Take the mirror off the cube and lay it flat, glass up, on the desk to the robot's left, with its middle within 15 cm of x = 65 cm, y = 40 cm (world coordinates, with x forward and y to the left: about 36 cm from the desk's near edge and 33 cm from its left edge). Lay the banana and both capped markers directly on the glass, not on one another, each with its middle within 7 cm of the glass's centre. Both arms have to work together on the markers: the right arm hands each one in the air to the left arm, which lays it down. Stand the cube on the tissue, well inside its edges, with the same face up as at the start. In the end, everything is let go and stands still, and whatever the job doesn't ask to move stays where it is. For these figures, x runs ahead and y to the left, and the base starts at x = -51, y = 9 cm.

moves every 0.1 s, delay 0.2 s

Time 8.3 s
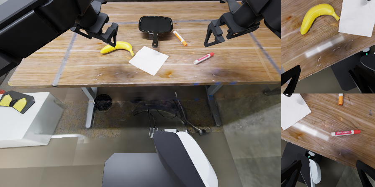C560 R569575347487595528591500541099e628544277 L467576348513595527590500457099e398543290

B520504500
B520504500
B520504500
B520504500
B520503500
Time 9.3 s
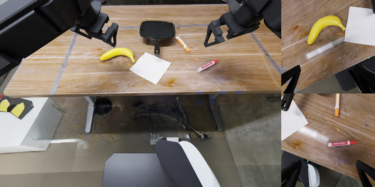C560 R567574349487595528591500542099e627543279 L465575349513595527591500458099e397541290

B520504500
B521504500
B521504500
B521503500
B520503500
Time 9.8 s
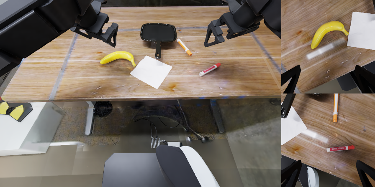C560 R569574349487595528591500542099e629543279 L467575349513595527591500458099e399542290

B520503500
B520504500
B520504500
B520504500
B520504500
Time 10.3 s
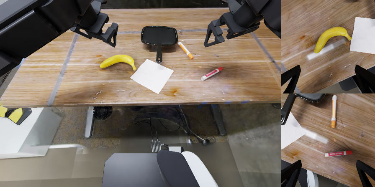C560 R568573346487595528591500541099e627542276 L466574348513595527590500456099e397541290

B520504500
B520504500
B520504500
B520503500
B520503500
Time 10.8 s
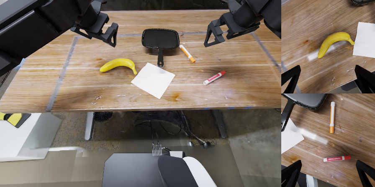C560 R570575348487595528591500542099e630544278 L468576349513595527590500457099e400543290

B520503500
B520504500
B520504500
B520504500
B520504500
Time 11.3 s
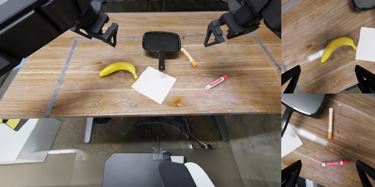C560 R568575344487595528591500541099e627544273 L466576345513595527590500457099e398543287

B520504500
B520504500
B520503500
B521503500
B521503500
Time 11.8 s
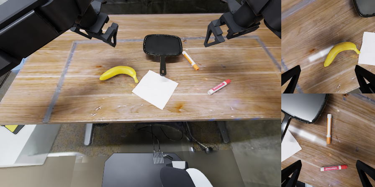C561 R568575346487595528591500541099e628544276 L466576347513595527590500457099e398542289

B521504500
B520504500
B520504500
B520504500
B520504500
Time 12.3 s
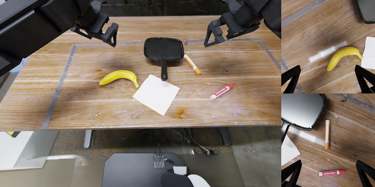C560 R567573348487595528591500541099e627542278 L465574349513595527590500457099e397541291

B515503500
B510502500
B506502500
hold
hold
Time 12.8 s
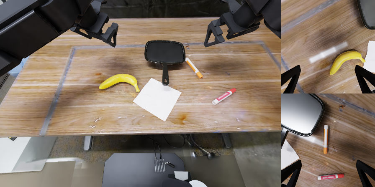C561 R568576345487595528591500542099e627545275 L466577345513595527590500457099e398543286

hold
hold
L507502499500499500462
L515503499499497500462
L527505497499497500476
L539506495499498500500e526489524
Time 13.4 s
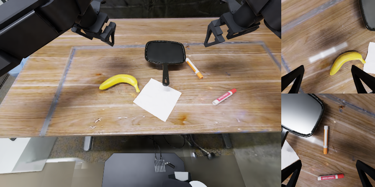C561 R568576344487595528591500542099e627545275 L466577345511596527592500462065e400543288

L540504495499497501500e529484526
L538501495499498502500
L540502496500498501500
L539506495499497501500
L537505497499496501500e536486521
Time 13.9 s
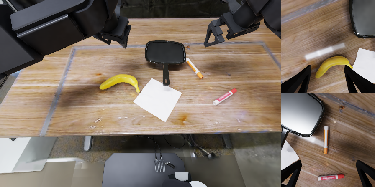C561 R568576344487595528591500542099e627545275 L483580343509596525595499469060e412539298

L536504499499495501500e536482520
L535502499499496502500
L536504498499496501500
L536507497499495501500
L535505498499495501500e541488512
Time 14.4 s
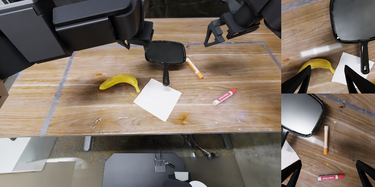C561 R568576344487595528591500542099e627545275 L500583340506597523598499479060e430536306

L536504498499495501500e542484511
L534501501500495502500
L522501501
L519506498499498501500
L517506499499496501500e523492503
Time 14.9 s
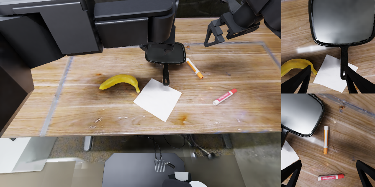C561 R568576344487595528591500542099e627545274 L517585339504598522599499486060e447533311

L520507499499496501500e526491503
L517499500
L509502502
L504508502
L505510500499499500500
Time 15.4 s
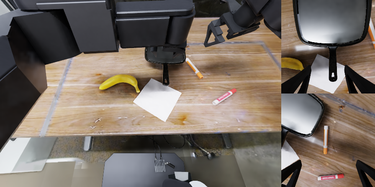C561 R568576344487595528591500542099e627545275 L523587338502598521600500491060e456532312

L507511497e509501500
L507510497e509499500
L504506500
L505504502501499501500
L505505500
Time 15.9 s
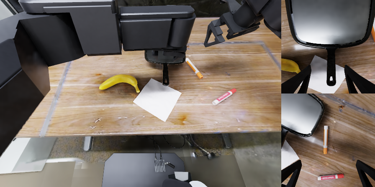C561 R568576344487595528591500542099e627545275 L524592338502598520600499492060e457533311

L504503499
L502503499
L501503499
L502503499
L502503499
L502502499
hold
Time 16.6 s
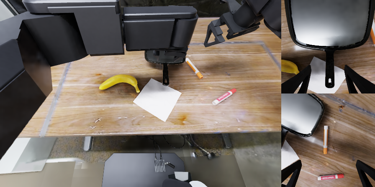C561 R568576344487595528591500542099e627545275 L525592338501598520600500493060e459533311

hold
hold
L501510500
L501517500
L501521498
L501515499
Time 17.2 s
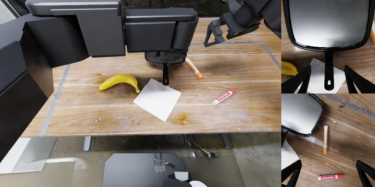C561 R568576344487595528591500542099e627545275 L525596338501598521600500493060e459535311

L501510501
L501508501
L501508500
L501507500
L501507500
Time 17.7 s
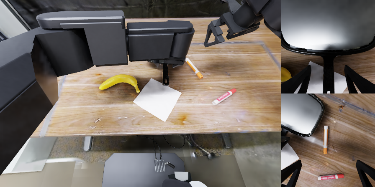C561 R568576344487595528591500542099e627545275 L526602338501598520600500493060e460541310

L501507501
L501504500
hold
hold
hold
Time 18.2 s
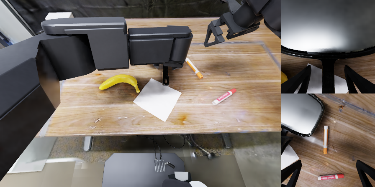C561 R568576344487595528591500542099e627545275 L526605338501598520600501493060e460543309

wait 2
L500499501500500500460
L500499501500501500460
L500499501500500500460
L499499501500500500473
L500500500500500500480
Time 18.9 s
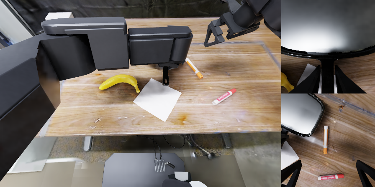C561 R568576344487595528591500542099e627545275 L526605338501598520600500492021e460543309

L500500500500500500480
L500500500500500500480
L496487501500501500490
L492475502500502500490
L481474506502507499490
L468481510502510499490
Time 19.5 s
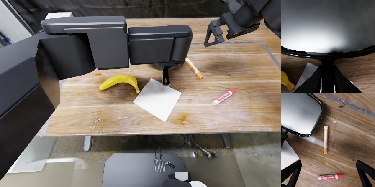C561 R568576344487595528591500542099e627545274 L526602337501598518600500491021e457541310

L457494509500510501490
L459499508501510501490
L463499505501511500490
L463500504500512500490
L460501506500511501490
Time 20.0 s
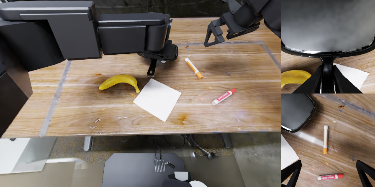C561 R568576344487595528591500542099e627545275 L511598341507598519596499471021e441535309

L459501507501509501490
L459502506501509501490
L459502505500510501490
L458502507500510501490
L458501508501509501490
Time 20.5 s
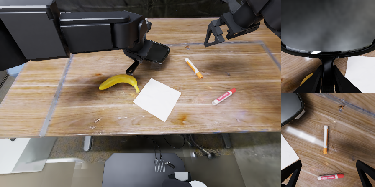C561 R568576344487595528591500542099e627545275 L495599343511598517587499451021e423532305

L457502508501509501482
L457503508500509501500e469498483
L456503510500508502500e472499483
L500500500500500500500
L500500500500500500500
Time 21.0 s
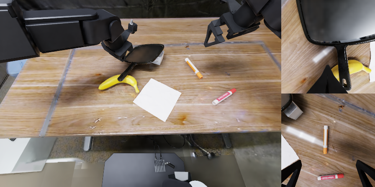C561 R568576344487595528591500542099e627545275 L478599346514598515574499432000e411530299

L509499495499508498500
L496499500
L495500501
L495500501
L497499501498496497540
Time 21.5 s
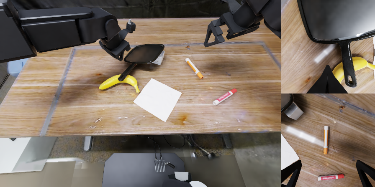C561 R568576344487595528591500542099e627545275 L479600346514598514573499431000e409530298

L501498501495495494540
L505498500492493490540
L507500500490491488532
L508499500489491487519
L508498501489491486509
L509502501490492488500
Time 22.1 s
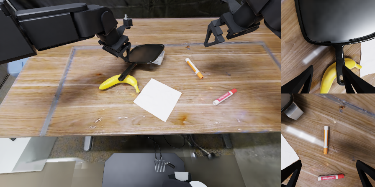C561 R568576344487595528591500542099e627545275 L483597345530595503578477442059e408533297

L510507499491492489500
L509513497494495494500
L508517495498499498500
L508512496
L509512494
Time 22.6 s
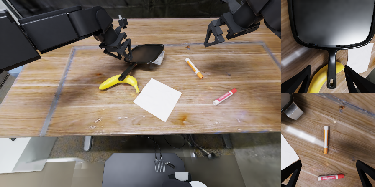C561 R568576344487595528591500542099e627545275 L485599346544590497579460455061e407538295

L508512495
L507514494
L507514494
L507512494
L507512495
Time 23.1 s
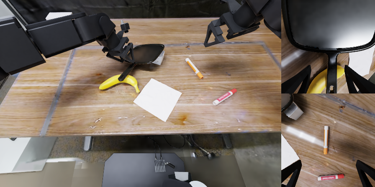C561 R568576344487595528591500542099e627545275 L487603345545589497579459455061e409540296

L507512494
L506511494
L505508495e504509500
L504506496e503508500
L506504496
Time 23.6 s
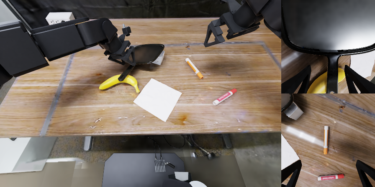C561 R568576344487595528591500542099e627545275 L487606344544590497579460454061e409542296

L506501498
L506501498
L504501498
hold
hold
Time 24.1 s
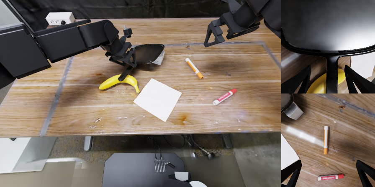C561 R568576344487595528591500542099e627545275 L489607343544590497579459454061e410544296

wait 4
L503501499
L505502498
L508502497
L507501497
L504500498
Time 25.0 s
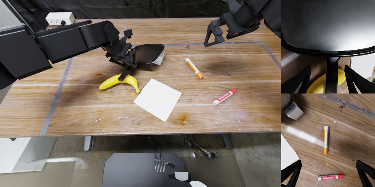C561 R568576344487595528591500542099e627545275 L489608343544590496579459455061e410544296

L502500498
L502500499
L502500499
L502500499
L502500499
L502500498
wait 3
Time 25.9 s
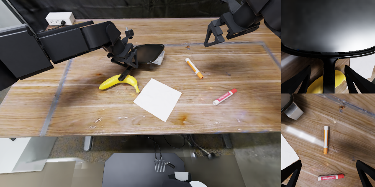C561 R568576344487595528591500542099e627545275 L490607343544590496579459454061e411544296

hold
L500500500500500500460
L500501500500500500460
L500501500500500500460
L500500500499500500473
L499501500499500500480
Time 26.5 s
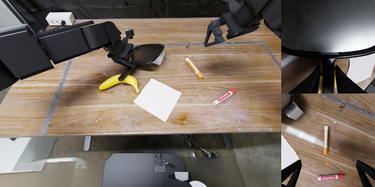C561 R568576344487595528591500542099e627545275 L491607343545589496579459454024e411544296

L500501501500500500480
L500500500500500500480
L498488500504501506490
L496475501508502513490
L494471501512505516490
L495470504514506514490
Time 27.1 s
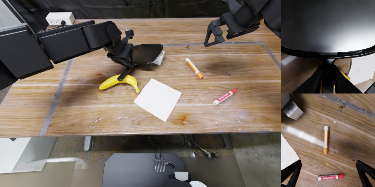C561 R568576344487595528591500542099e627545275 L488606342535594499583469454021e412542297

L493476503513506514490
L490480503513505516490
L496485502508504509490
L503489501503503501490
L502493502
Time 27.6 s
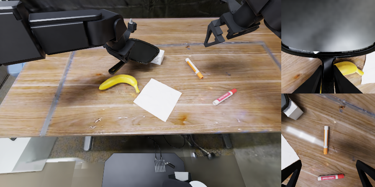C561 R568576344487595528591500542099e627545275 L483598343510598516583500445021e413532300

L500494503
L500494503
L500494503
L500494503
L500494503
L500495502
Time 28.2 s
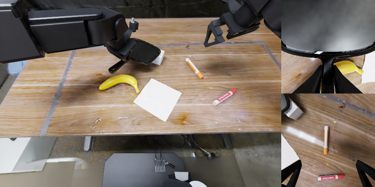C561 R568576344487595528591500542099e627545275 L484598343511598515583500444021e413531300

L500497501
hold
hold
hold
L500505499498499493490
L500509499496498488490
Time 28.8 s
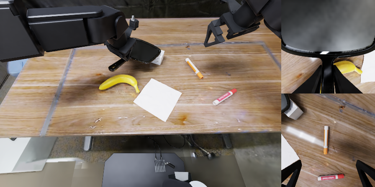C561 R568576344487595528591500542099e627545275 L484597344511598516583500444021e413531300

L493512500496496492490
L488517499495496494490
L492514499495497491490
L492515499494496490490
L490515500495496493490
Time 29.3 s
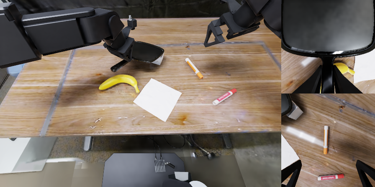C561 R568576344487595528591500542099e627545275 L487598343530595512581481444021e409535297

L491514500494496490490
L493513498491496485490
L490512500490495484490
L489509503490495484490
L490508504495496491490
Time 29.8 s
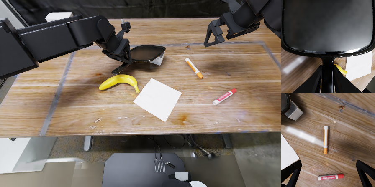C561 R568576344487595528591500542099e627545275 L488600341552585502574456450021e404541292

L491508504498497499490e497511494
L493508500e499507496
L497507500
L497508499
L497508499
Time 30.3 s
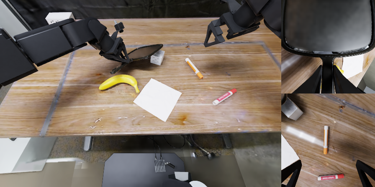C561 R568576344487595528591500542099e627545275 L486600343559581500572448454021e402545289

L497508498
L497507498
L498506498
L498505499
L498504500
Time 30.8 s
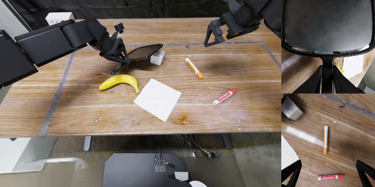C561 R568576344487595528591500542099e627545275 L486601343559580500571447454021e402546289

L498503500
hold
hold
hold
L494500504
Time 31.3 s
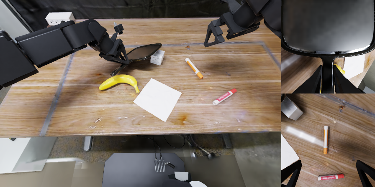C561 R568576344487595528591500542099e627545275 L485602343559581500572447454021e402546289

L488500509501501500490
L478500516501501500490
L470500521502501501490
L463500525502500502490
L459499526503501503490
L459498524506503504490
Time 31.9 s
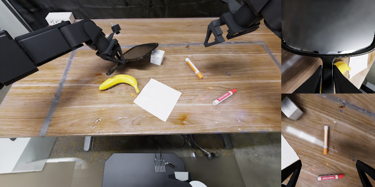C561 R568576344487595528591500542099e627545275 L478604346559581496568448449021e402545289

L461499520508505505490
L462498515508507505490
L463498513509509505490e496495498
L463498513510509505490e495496498
L464499512509508504490
